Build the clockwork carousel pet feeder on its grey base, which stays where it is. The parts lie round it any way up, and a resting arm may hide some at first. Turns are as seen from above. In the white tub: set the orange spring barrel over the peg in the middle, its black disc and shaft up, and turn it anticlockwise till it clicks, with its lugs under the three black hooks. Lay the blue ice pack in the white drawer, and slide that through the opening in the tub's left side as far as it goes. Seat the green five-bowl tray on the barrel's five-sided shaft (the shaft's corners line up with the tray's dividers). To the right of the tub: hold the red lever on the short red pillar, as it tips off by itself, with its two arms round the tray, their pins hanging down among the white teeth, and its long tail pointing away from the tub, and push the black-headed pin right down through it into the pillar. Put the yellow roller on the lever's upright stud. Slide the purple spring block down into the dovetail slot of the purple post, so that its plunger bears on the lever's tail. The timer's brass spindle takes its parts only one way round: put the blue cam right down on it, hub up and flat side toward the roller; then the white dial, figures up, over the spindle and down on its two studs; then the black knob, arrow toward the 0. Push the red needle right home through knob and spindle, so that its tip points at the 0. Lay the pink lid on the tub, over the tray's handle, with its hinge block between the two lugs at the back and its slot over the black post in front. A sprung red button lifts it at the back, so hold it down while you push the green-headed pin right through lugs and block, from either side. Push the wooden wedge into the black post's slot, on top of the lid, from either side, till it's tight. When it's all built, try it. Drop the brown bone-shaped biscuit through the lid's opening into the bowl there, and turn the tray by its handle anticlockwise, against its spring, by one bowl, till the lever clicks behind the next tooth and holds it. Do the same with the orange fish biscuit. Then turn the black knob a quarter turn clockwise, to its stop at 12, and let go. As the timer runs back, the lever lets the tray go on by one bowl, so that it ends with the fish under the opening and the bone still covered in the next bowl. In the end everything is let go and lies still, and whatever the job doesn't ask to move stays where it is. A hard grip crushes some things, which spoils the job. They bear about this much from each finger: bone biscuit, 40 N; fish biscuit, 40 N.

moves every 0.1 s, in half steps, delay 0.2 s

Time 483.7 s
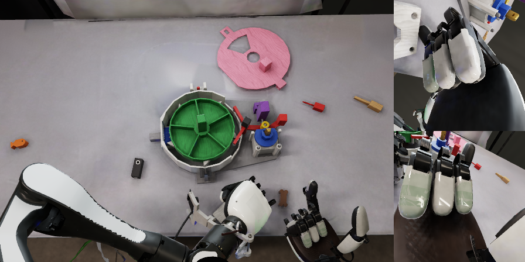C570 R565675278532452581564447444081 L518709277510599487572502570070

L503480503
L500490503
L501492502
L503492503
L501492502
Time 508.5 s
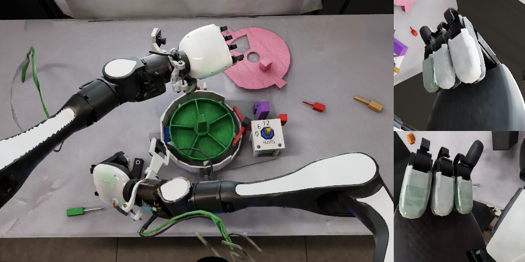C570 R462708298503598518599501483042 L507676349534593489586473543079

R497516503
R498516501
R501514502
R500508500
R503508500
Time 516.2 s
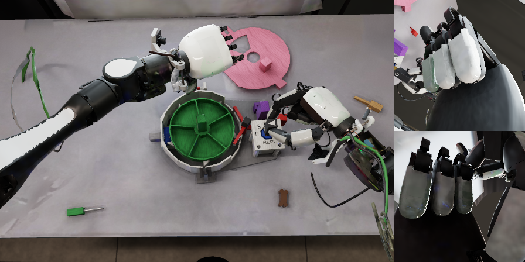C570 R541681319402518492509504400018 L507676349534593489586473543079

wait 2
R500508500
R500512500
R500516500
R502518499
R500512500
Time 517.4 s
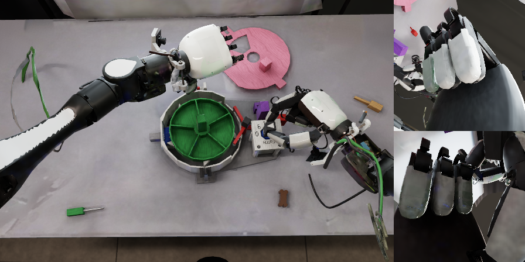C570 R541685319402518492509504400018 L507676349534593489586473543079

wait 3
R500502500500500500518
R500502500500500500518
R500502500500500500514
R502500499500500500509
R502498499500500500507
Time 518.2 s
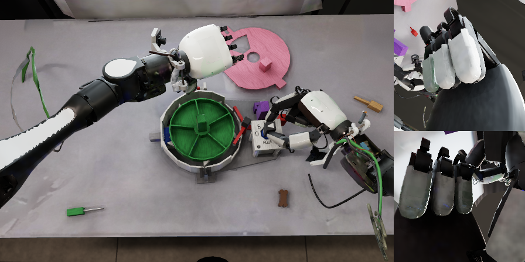C570 R540685319402518492509504400023 L507676349534593489586473543079

R502498499500500500505
R501498502500500500505
R501498502500500500505
R503484500
R506470501
R511458501500498497500
R517454505501498492500
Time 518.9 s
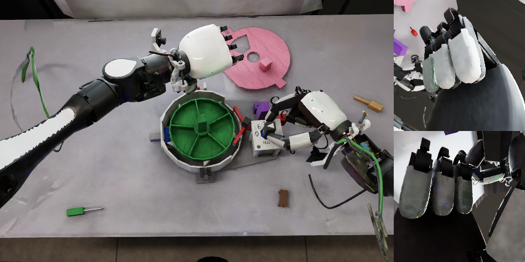C570 R541684319402518492509503400025 L507676349534593489586473543079

R523464510498498481500
R526472513496496475500
R534482516492498468505
R539488520493500462505
R543492522493504459505
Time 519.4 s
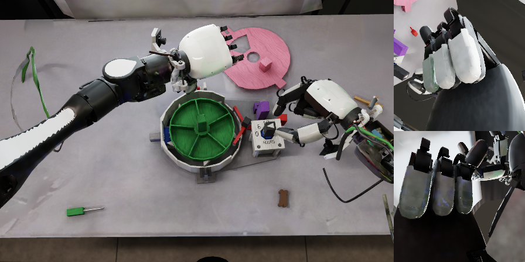C570 R545677320406533487513498401026 L507676349534593489586473543079

R543492522493508459505
R543494522494510461505
R543494522496512463505
R542496520496516463505
R539494520496516463505
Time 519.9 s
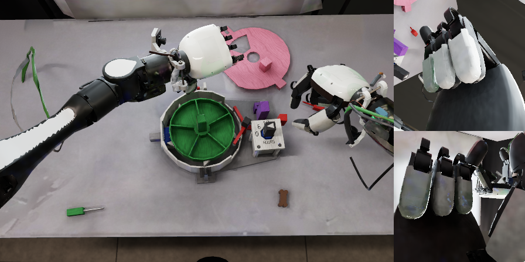C570 R555677325422562488505488401027 L507676349534593489586473543079

R532494518497518464505
R528496516498516466500
R529498517500514462500
R524498517500516464500
R520498515500516464500
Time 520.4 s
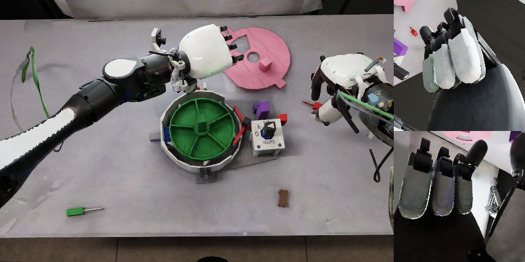C570 R564677329443582495489486402027 L507676349534593489586473543079

R518498513500516464500
R518506513500516464500
R520514515500514464500
R517540515498512466500
R515562516498512468500
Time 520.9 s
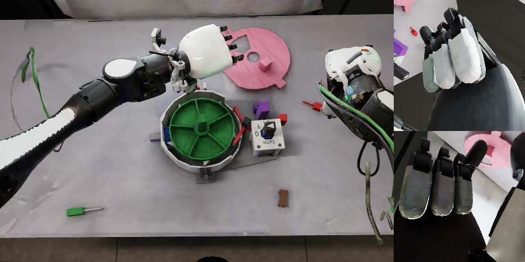C570 R572677332471596502471493405028 L507676349534593489586473543079

R513574510496508473500
R506570508495502481500
R504558505496500485500
R504546505498502488500
R503530503499502493500
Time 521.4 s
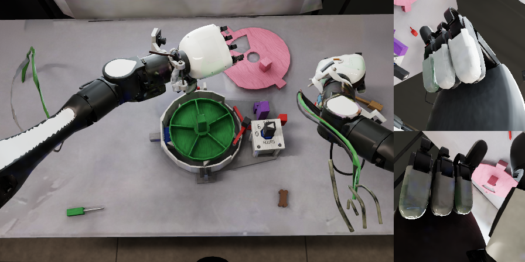C570 R576691335491600502462498407028 L507676349534593489586473543079

R501526502498500494500
R503522503
R503520503499502496500
R501518502
R500518503499500496500
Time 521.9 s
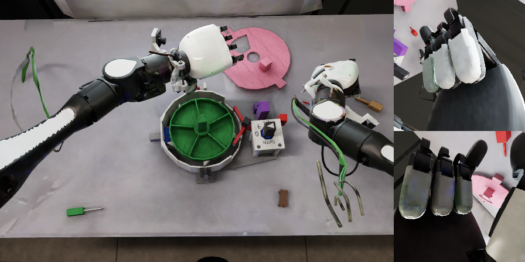C570 R578698336497600500461499408028 L507676349534593489586473543079

R501518502
R501516502499500496500
R500512500
R498506501
hold
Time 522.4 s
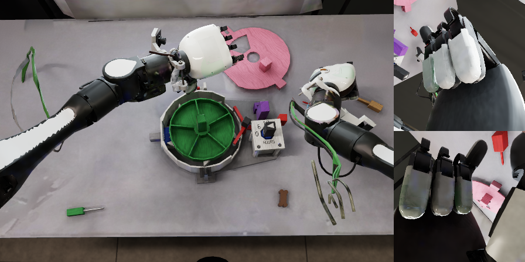C570 R578701336500600500460500408028 L507676349534593489586473543079

hold
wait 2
R497508513
R496516524
R493524529500498500500
R490528526
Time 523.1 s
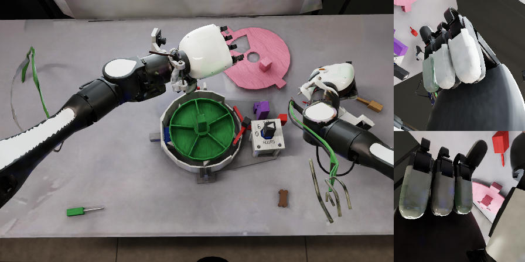C570 R579702337501600500460500408028 L507676349534593489586473543079

R491524520
R492522512
R495520507
R497520503
R498518504
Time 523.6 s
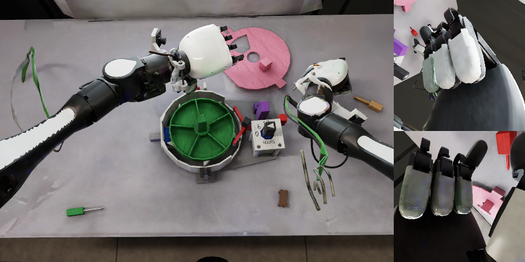C570 R577708342501600500460500408028 L507676349534593489586473543079

R497516503
R498516501
R497514500
R497508500
R497504500
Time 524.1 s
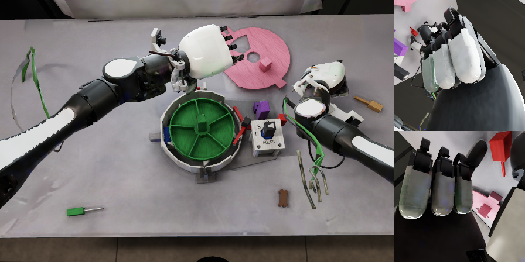C570 R578711343501600500460500408028 L507676349534593489586473543079

R497504500500498500470
R497504500500498500469
R499504498500498500481
R500500500500500500490
R500500500498500501490
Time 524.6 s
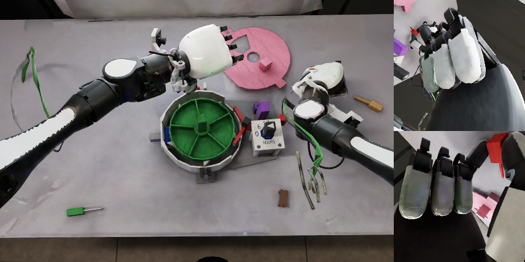C570 R577712343501600501461501408014 L507676349534593489586473543079

R499500498498500501490
hold
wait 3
R503486500
R503470500
R496456495503496500490
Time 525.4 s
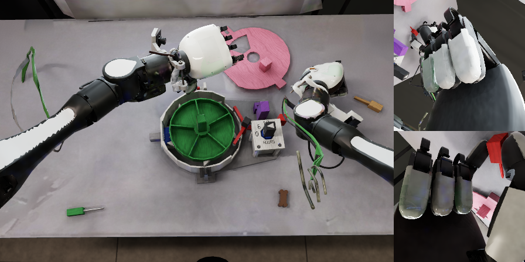C570 R577712342501600499461500408014 L507676349534593489586473543079

R495444494504494499490
R487446477502484499490
R478448466503476500490
R472454453503470500490
R467458447502468499490
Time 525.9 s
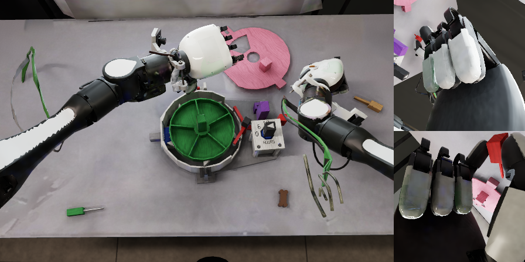C570 R574703339500600499469500405014 L507676349534593489586473543079

R479470461502478499490
R477470462503478500490
R474468462502476499490
R478472466502478499490
R477478475503484500490
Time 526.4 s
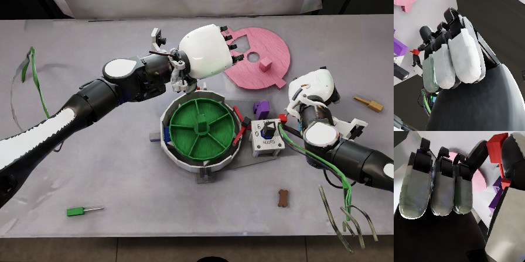C570 R566695327501600499494499400014 L507676349534593489586473543079

R481482479502488499490
R481484482502490499490
R482488487503490500490
R485492491503494500490
R488494494
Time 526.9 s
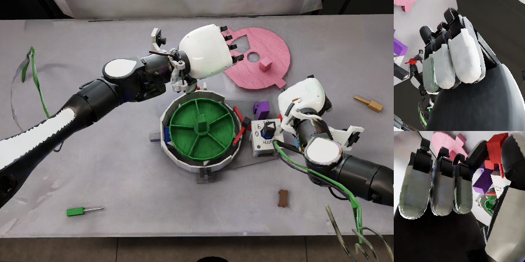C570 R560692322500600500505500400014 L507676349534593489586473543079

R487496497502498499490
R487496497
R486496498
R487496500
R490498500
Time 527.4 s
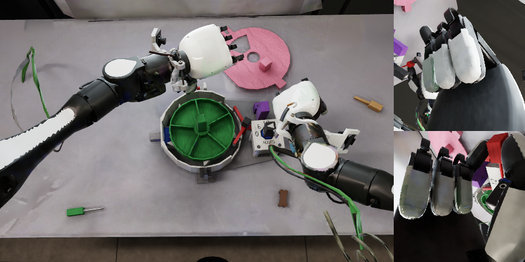C570 R557691321500600500507500400014 L507676349534593489586473543079

R494498502
R497496503
R500496503
R500496503
R500496503
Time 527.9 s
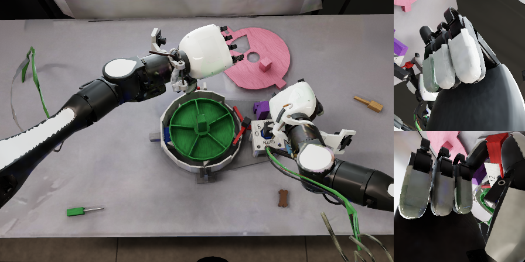C570 R556691320500600500507500400014 L507676349534593489586473543079

hold
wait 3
R496500501
R493500501
R487500500
R486500498
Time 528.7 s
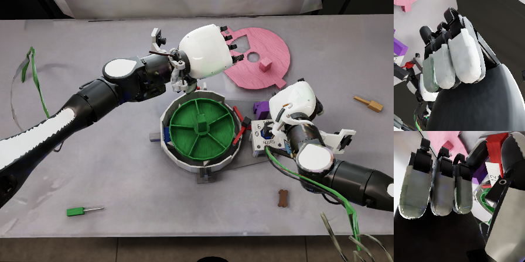C570 R556691321500600500507500400014 L507676349534593489586473543079

R484500500
R483500498
R483500498
R484500500
R486500498
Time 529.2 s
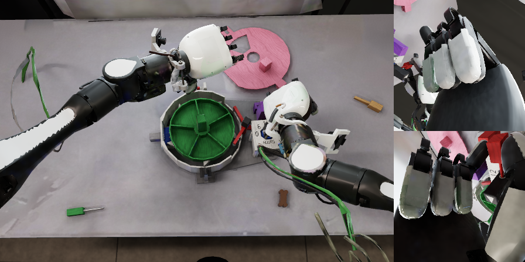C570 R553691321501600501507501400014 L507676349534593489586473543079

R489502499
R494500499
hold
hold
hold
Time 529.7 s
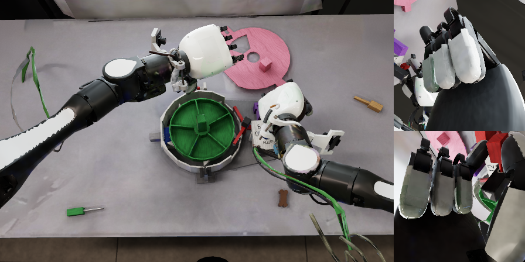C570 R550691320500600500507500400014 L507676349534593489586473543079

hold
R494500499
R490500500
R484500500
R482500499500500503490
R484500500
R486500501
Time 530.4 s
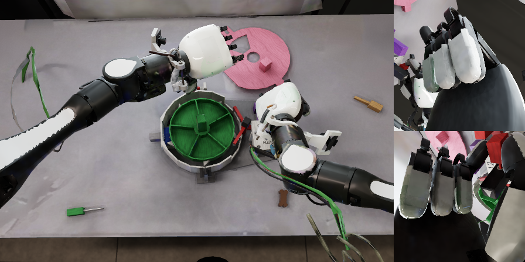C570 R549691320500600500506500400014 L507676349534593489586473543079

R486500501
R486500501500500500490
R488500502
R491500502
R493500501
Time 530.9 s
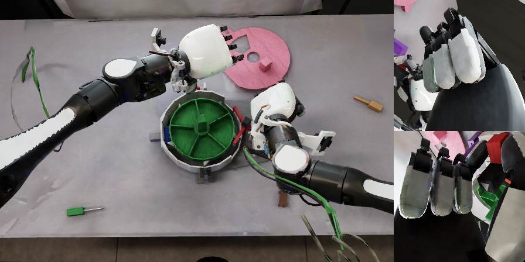C570 R546691320501600500505500400014 L507676349534593489586473543079

R493500501
R493500501
R493500501
R493500501
R493500501
R496500501
R496500501
R496500501
R496500501
R496500501
hold
R496500501
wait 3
R503500500500500500516
R506500501500500500516
R506500501500500500512
R512500498500502497507
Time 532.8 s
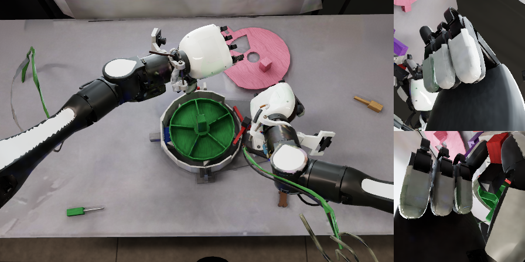C570 R545691320499600500506500400017 L507676349534593489586473543079

R517500499502504496506
R519500498501504494505
R519500498499504496500
R516486497 L483506485495494504500
R513472497 L466510474489486506500
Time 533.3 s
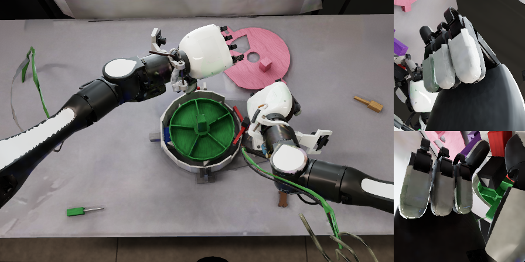C570 R545691320499600501507501400019 L507676349534593489586473543079

R509454505503506500500 L449514462485480507485
R506444511503508503500 L436516456485476507485
R505454509501508502500 L444512465489480506489
R504454517501514504516 L444512463489480506485
R502448524502518506516 L442514457488476507488
